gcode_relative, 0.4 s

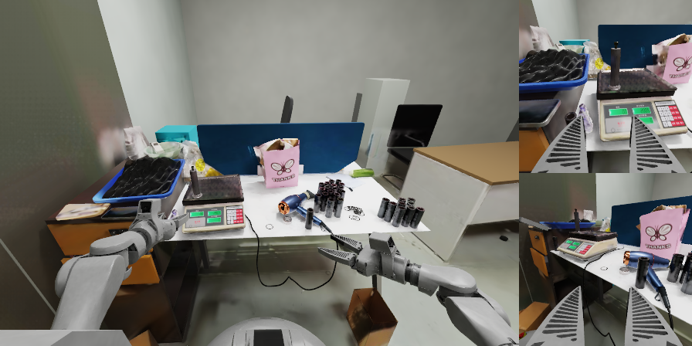R 310 -222 88, 69 68 -26, 70 -71 0, 78. L 375 334 168, 91 0 -41, 0 -100 0, 80. Base. Camera -240 27 658, 89 -1 -46, -1 -100 0

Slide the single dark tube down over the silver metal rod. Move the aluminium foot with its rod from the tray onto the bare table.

T1 G91 G1 X0.0 Y0.0 Z0.0 A0.0 B0.0 C0.0 S77.0
T2 G91 G1 X0.0 Y0.0 Z0.0 A0.0 B0.0 C0.0 S79.4
M100 (base) 19.8 -3.7 0.0
